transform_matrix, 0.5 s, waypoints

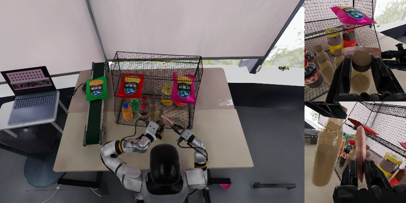R 290 -77 200, 67 74 -1, 69 -63 35, 10. L 283 -10 251, 77 -60 -19, -61 -79 1, 26. Camera -156 47 1129, 55 -1 -83, -4 -100 -1
right matrix: -0.255 0.695 0.673 0.290 0.238 -0.629 0.740 -0.077 0.937 0.349 -0.005 0.200; gripper: 0.010
left matrix: 0.155 -0.614 0.774 0.283 -0.113 -0.789 -0.603 -0.010 0.981 0.007 -0.192 0.251; gripper: 0.026

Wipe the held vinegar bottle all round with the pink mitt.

right matrix: -0.242 0.708 0.664 0.289 0.236 -0.621 0.748 -0.075 0.941 0.338 -0.016 0.196; gripper: 0.000
left matrix: 0.148 -0.614 0.775 0.283 -0.115 -0.789 -0.603 -0.011 0.982 0.000 -0.187 0.252; gripper: 0.000
